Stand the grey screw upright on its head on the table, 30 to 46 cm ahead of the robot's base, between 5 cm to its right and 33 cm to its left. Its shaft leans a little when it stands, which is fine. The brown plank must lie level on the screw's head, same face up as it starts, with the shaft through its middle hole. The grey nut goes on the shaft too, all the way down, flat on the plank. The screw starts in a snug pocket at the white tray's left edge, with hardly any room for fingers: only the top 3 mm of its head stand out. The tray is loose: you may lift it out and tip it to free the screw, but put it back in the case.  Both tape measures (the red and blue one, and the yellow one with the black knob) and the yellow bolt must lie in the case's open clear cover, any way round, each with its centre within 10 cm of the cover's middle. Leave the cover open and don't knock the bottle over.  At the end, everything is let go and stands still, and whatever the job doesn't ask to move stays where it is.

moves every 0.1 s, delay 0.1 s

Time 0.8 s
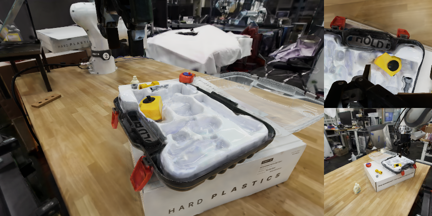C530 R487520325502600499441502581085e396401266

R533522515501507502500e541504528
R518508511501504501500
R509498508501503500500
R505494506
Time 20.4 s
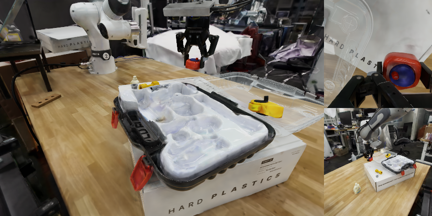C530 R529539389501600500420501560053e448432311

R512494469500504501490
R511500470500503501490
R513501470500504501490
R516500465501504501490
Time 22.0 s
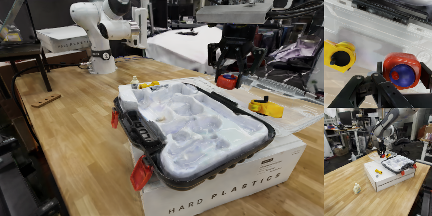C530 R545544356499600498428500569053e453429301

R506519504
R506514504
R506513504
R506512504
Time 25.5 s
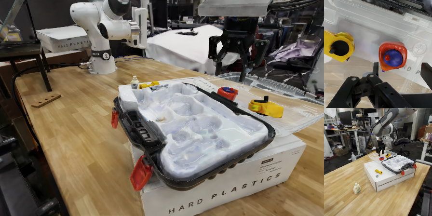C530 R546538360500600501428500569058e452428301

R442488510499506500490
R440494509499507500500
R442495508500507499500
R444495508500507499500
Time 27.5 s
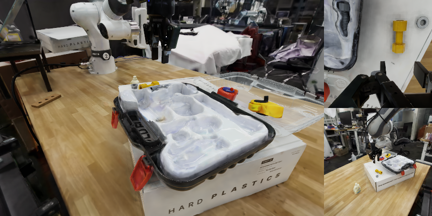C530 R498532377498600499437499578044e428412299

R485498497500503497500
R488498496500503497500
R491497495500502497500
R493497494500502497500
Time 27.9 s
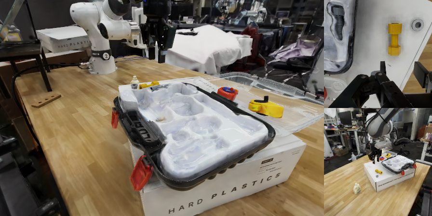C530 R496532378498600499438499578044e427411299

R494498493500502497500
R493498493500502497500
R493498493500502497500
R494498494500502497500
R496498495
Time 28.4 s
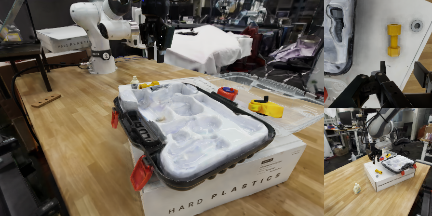C530 R495532377499600500439499579044e426411298

R498499496
R501500497
R502501499
R503501501
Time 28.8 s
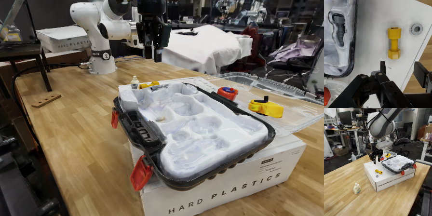C530 R494531376501600500440501580044e425409296

R502501502
R501501502
R501501502
R501501502
R502501502
R502501502
R502501502
R502513504
R503524506500499501500
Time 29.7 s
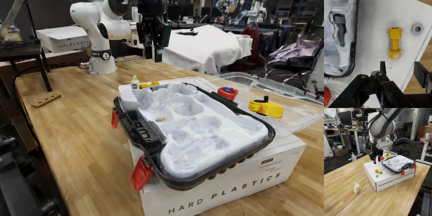C530 R494531376501600500440501580044e425410297

R503536507
R503540507500498501500
R503532506
R503527505
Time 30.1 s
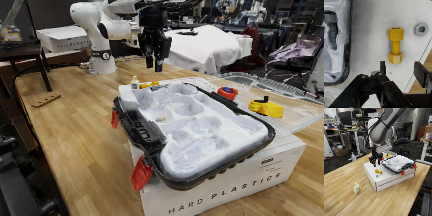C530 R494540377500600500439500579044e428412300

R503522505
R503518504
R502516503
R502514503
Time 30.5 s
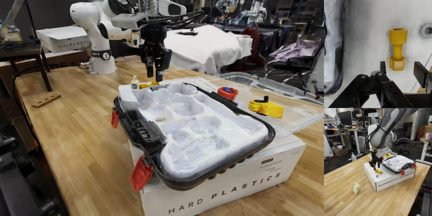C530 R494547377500600500439500579044e431415303

R502512503
R502511502
R502508502
R501508501
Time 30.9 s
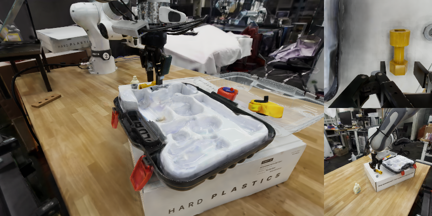C530 R494551378500600500439500579044e433417304

R500508500
R500507499
R500505499
R500503499
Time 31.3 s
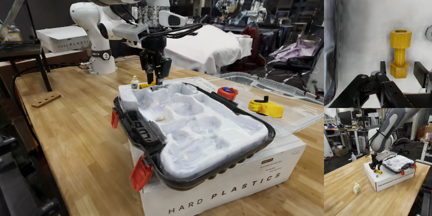C530 R494553378500600500439500579044e434417305

hold
hold
hold
R500501499499500499460
R500501499499500499460
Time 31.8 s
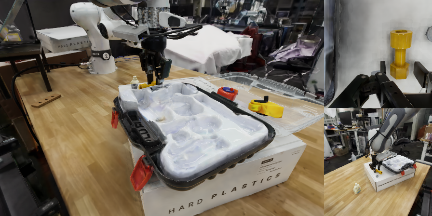C530 R494553378500600500438500579042e434417305

R499501499500500500460
R499500500500500500468
R499500499500500500472
R499500499500500500472
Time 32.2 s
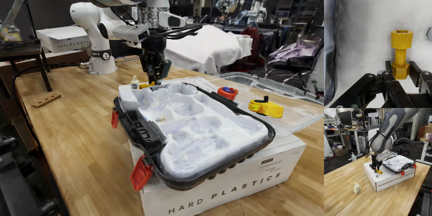C530 R494553378500600500438500578029e434417305

R500488499500500500472
R502475499
R513457495500505500490
R522441491500510501490
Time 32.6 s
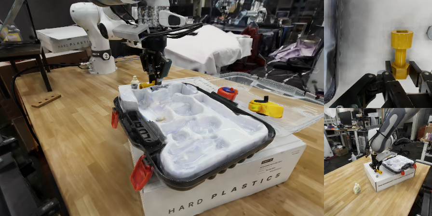C530 R495552378501600500438500579029e433417304

R531442487500514501490
R535451486500515502490
R536463485500515503490
R538477486500515503490
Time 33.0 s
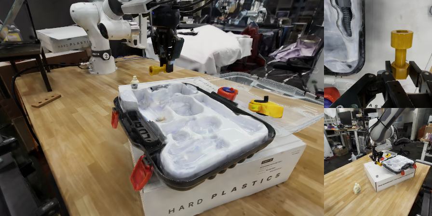C530 R505537374503600500448501586028e431414300

R540487488500515503490
R542493489500515504490
R530498495500510504490
R532500496500510504490
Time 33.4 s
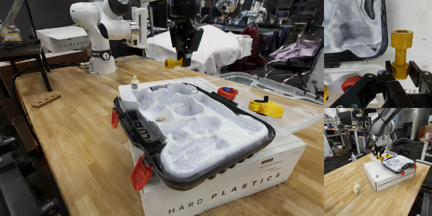C530 R518532369503600500461502592028e434415299

R535500496501511504490
R541499494501513504490
R531498496501510503490
R533499495501510503490
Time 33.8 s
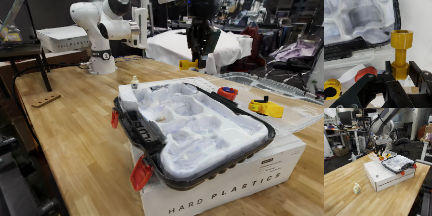C530 R528533366503600499471502596028e439418301

R535500495501511504490
R541499494501513504490
R533499496501510504490
R535501496501510503490
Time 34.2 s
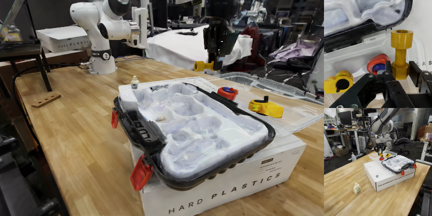C530 R538533362503600499481502598028e444422302

R537501496501511503490
R542501494501513504490
R533500497501510504490
R535501496502510504490
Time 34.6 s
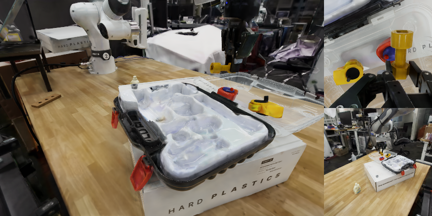C530 R549533359503600498492502600028e449427303

R538501496502511503490
R544501494502513503490
R534500496502510503490
R535506496502510503490
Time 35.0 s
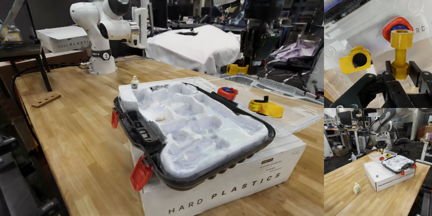C530 R560534356503600498503502600028e455434304

R537510496502512503490
R538512496502512503490
R531521498502509503490
R521528501502505503490
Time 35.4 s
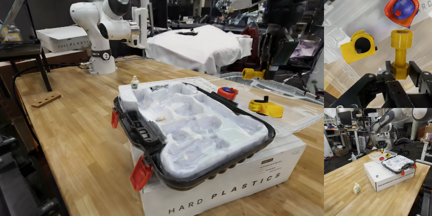C530 R569537353502600498514502599028e461443305

R513529504503503503490
R507520505503502503490
R506515505503501502490
R505510505503501501490
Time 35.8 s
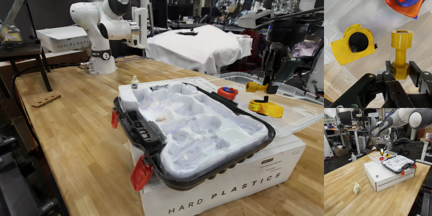C530 R572546352501600497516503599028e465451306

R505509504503501501490
R504509504503501501490
R504506504503501501490
R504506504504501501490
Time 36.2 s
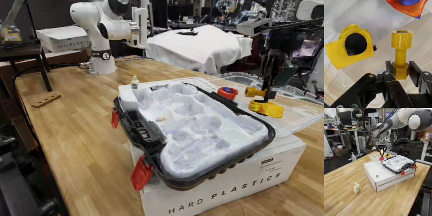C530 R573550352501600497516503599028e466454306

R504505505504501501490
R504506504504501501490
R504507504503501501490
R503505504503501501490
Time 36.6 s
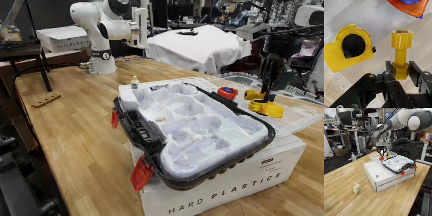C530 R573552353501600497516503599028e466455306

R503503504503501501490
R504500504504501501490
R503499504504501501490
R503500504503501501490
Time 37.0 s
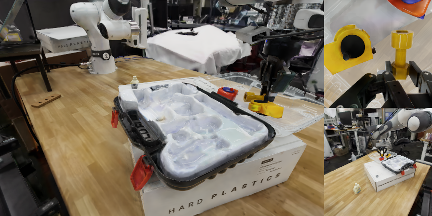C530 R573553353501600497516503599028e467455306

R503500503503501501490
R502500503
R501500502
hold
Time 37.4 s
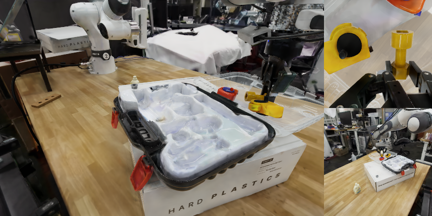C530 R574553353501600499518501598028e467456306

hold
R498499500
R497499500
R497499499
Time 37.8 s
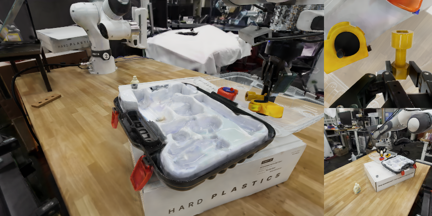C530 R574553354501600500518500598028e468457306

R498499499
R499499499
hold
hold
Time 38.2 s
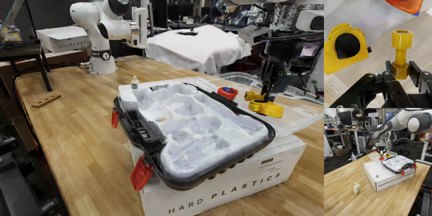C530 R574553354500600500518500598028e468457306

hold
R500499499500499500514
R500499499500499500514
R500499499500500500514
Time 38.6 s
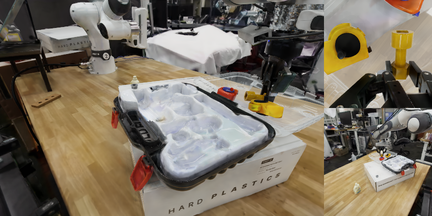C530 R574553354500600500517500599031e468457306

R500499499500500500508
R499487499
R499474499
R491457499500502500500
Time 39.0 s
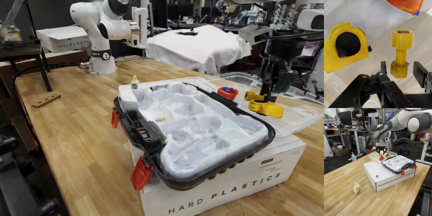C530 R574552354500600500517500599042e467456305

R482444498500504500500
R467452496499509501500
R452466493499515501500
R443481492498518501500
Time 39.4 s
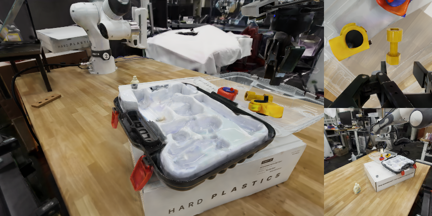C530 R572539355501600501520499598042e464448304

R439491491498519501494
R438495489499519500494
R437496488500520499494
R451497488500515499500
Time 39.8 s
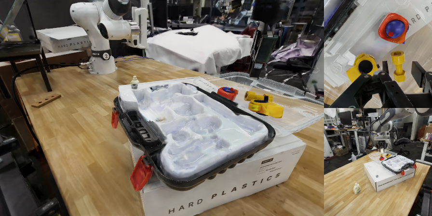C530 R558535354499600500535501594037e455435304

R450496488500515499500
R449495488500516498500
R445495489500518498500
R455496491500515498500
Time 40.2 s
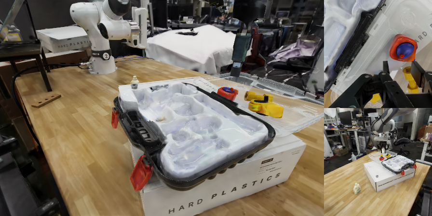C530 R546534352498600499547502588036e447425302

R453495491500515498495
R452495490500516498495
R447495489500518498500
R458496490500514497500
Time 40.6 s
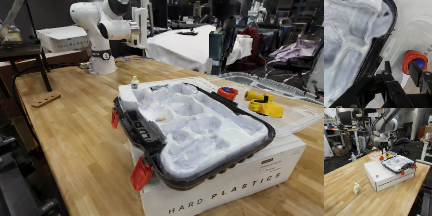C530 R534533352497600499558502581031e440418300

R456495490500514497500
R453495488500515497500
R448495487499517497500
R459496489499513497500
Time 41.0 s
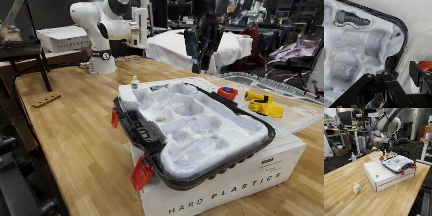C530 R523532351497600500568502573031e432413296

R457495489499514497495
R457495489499514497495
R457496489499515497500
R463497490500512497500
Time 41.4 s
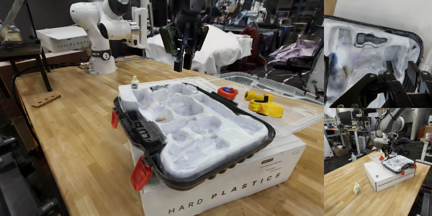C530 R512530350497600499577503564025e426408292

R468497490500511496500
R472498490500509496500
R475499491500509497500
R478499493500508497500
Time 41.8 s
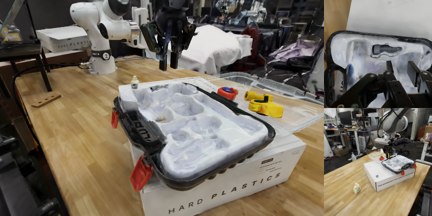C530 R504529348497600500582503557025e421406288

R481499494500507497500
R484500495500505497500
R485500495500505497500
R485501495500505497500
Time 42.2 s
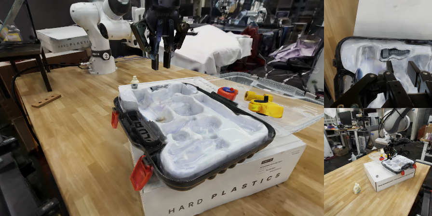C530 R499529347497600500585503553025e418404285

R485501496500505497500
R487501496500504497500
R489500497500504497500
R492500497500503496500
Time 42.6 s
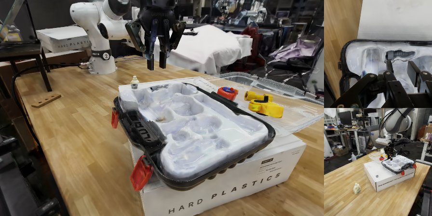C530 R497529347497600500586503550025e417404284

R493501497500502496500
R494501497500502497500
R494502497500502497500
R495501498
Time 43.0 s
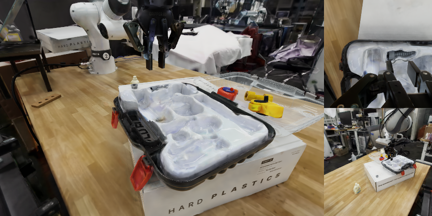C530 R496529347498600500587502549025e416404283

R496500498
R498500499
hold
hold
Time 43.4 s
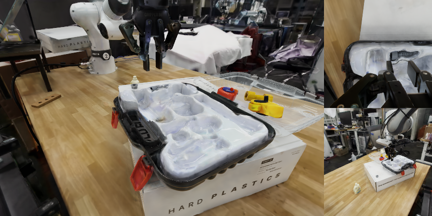C530 R495529346500600500588500548025e415403282

hold
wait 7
R501511499500498500500
R502519498500496500500
R501521498500495500500
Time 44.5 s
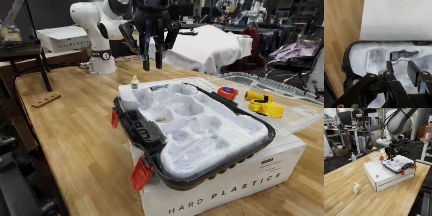C530 R495529346500600500588500548025e415403282

R501523497500495501500
R501521497500495501500
R501516498500496501500
R500514499501497501500
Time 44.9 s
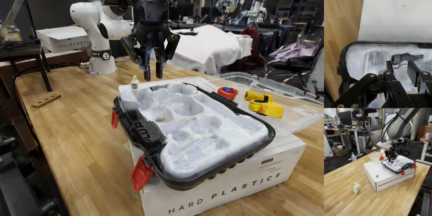C530 R495535346500600499586500551025e417404285

R500512499
R500511499
R499509499
R499508500
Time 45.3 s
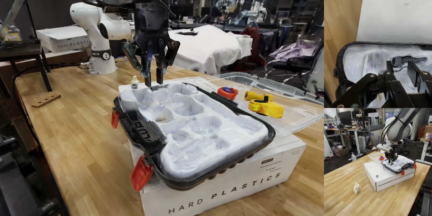C530 R495539345501600498586500551025e419405287

R499508500
R499508500
R499508500
R499506500
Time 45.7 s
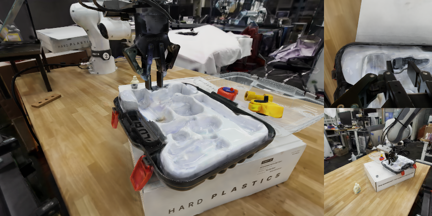C530 R496540345501600498586500552025e419405288

R499504500
R499504500
R499504500
R499504500
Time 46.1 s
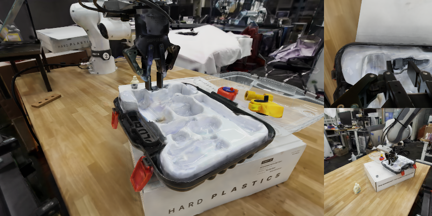C530 R496541345500600499585500552026e420405288

R499504500
R499504500
R499504500
R499504500
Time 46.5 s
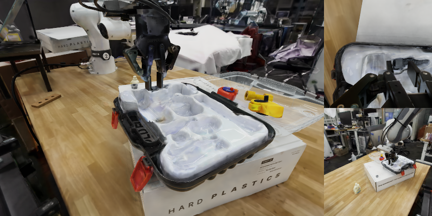C530 R496541345500600500585500553026e420405288

R499504500
R499504500
R499504500
R499504500
R499503500
R499501500
R499501500500500500475
R499501500500500500474
R499501500500500500477
R499502500500500500486
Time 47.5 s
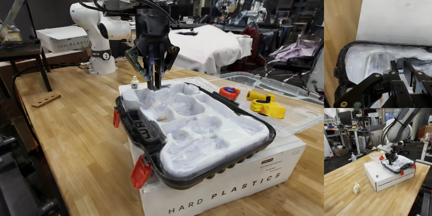C530 R496540345500600500585500553014e420405288

R498502499500500500491
R498502499500500500491
R498502499500500500491
R498502499
R498497499
R498492499
R498482499
R498472499
R498467499
R498464498
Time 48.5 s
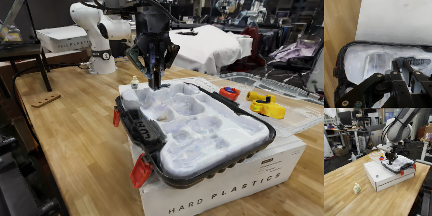C530 R496539346500600501585499553010e419405287

R498469498
R499477497
R500484497
R500488496
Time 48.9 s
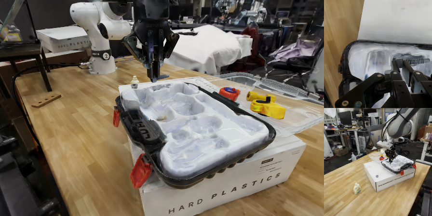C530 R495533346500600502585499553010e416404284

R500489496497500500491
R500489496
R500489498
R500491499
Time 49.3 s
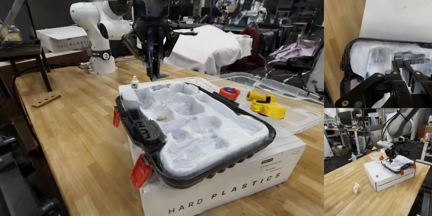C530 R495532345500600501584500554010e416403283

R500495500
hold
hold
R500502500
